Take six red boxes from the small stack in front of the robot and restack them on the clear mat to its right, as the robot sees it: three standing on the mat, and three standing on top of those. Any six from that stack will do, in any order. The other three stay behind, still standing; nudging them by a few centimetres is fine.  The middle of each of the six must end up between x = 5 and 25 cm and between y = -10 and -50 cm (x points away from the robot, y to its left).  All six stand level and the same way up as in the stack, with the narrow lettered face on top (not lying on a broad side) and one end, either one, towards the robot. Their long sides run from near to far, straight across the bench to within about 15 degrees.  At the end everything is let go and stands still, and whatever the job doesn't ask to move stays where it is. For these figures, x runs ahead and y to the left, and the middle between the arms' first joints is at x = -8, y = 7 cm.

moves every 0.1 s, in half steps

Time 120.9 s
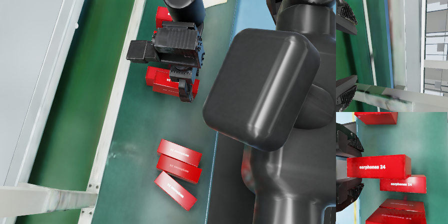C575 R516719328518598496521500598040e536639408 L443679219413527542543498590082e565701203

R478496549500496502490e531472513
R485498541502496502490
R490498522
R495504515
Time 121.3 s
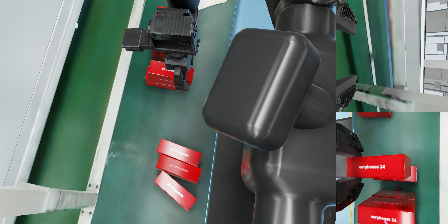C575 R514719335517599497519500598040e540636410 L443679219413527542543498590082e565701203

R495510517
R495510519
R497508515e504488501
R498508511e500486500
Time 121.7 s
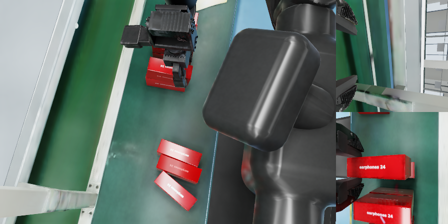C575 R513720338517599497519500598040e542635411 L443679219413527542543498590082e565701203

R496508513
R498506511
R499508506
R498510502
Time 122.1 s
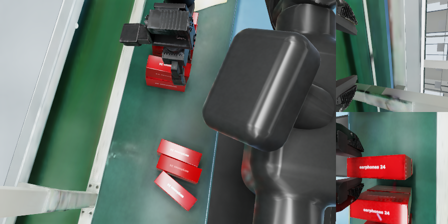C575 R512721340516599497519500598040e542634411 L443679219413527542543498590082e565701203

R502506500500500498514
R504504499500500498511
R504502497500500500509
hold
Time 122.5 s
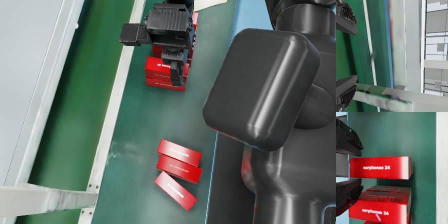C575 R511722340516599497520499598049e542634411 L443679219413527542543498590082e565701203

R504502499
hold
hold
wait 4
R500470500
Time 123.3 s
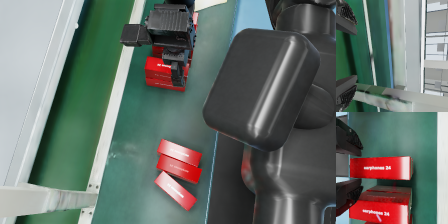C575 R512721340517598497520499598049e543634411 L443679219413527542543498590082e565701203

R500440500
R494422499498498502508
R493430497499498508508
R492456499501500508507e525554506
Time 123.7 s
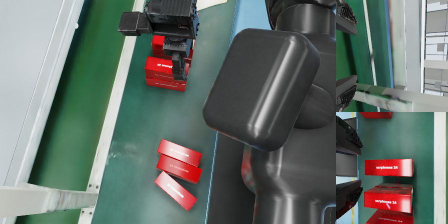C575 R512709340515599497519500598055e546632412 L443679219413527542543498590082e565701203

R498482498e517560503
R500494498e510540500
R500496498
hold
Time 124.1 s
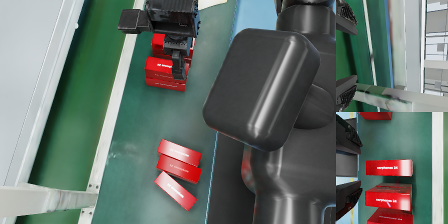C575 R512707340515599497520500598057e548639412 L443679219413527542543498590082e565701203

hold
hold
hold
hold
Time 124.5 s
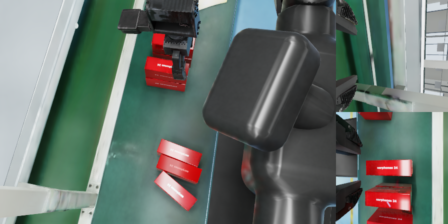C575 R512707340515599497519500598057e548639412 L443679219413527542543498590082e565701203

hold
hold
hold
hold
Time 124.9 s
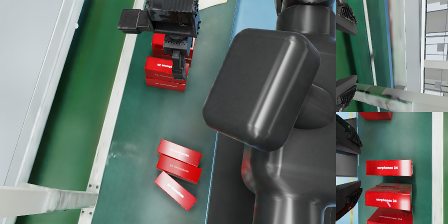C575 R512707340515599497519500598057e548639412 L443679219413527542543498590082e565701203

hold
hold
hold
hold
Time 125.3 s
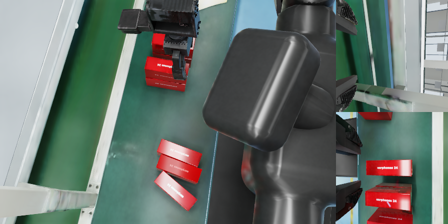C575 R512707340515599497519500598057e548639412 L443679219413527542543498590082e565701203

done
